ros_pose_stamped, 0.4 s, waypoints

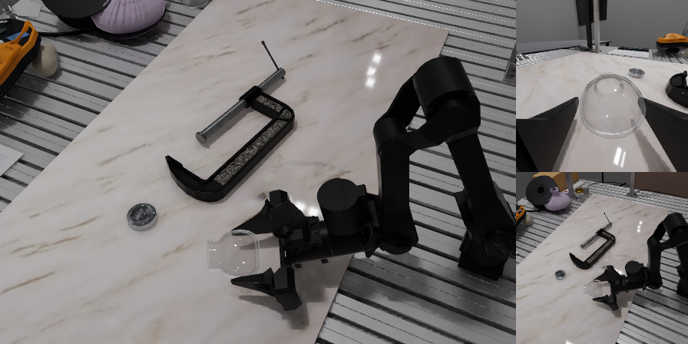R 340 187 37, 85 47 -24, 48 -88 0, 86. Camera 84 564 737, 33 -58 -74, -89 -46 -4
pose: {position: {x: 0.3405, y: 0.1866, z: 0.0372}, orientation: {x: -0.762, y: -0.198, z: -0.597, w: 0.153}}
gripper: {position: 0.0856}

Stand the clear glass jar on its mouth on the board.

pose: {position: {x: 0.3385, y: 0.1850, z: 0.0383}, orientation: {x: -0.763, y: -0.198, z: -0.596, w: 0.152}}
gripper: {position: 0.0779}
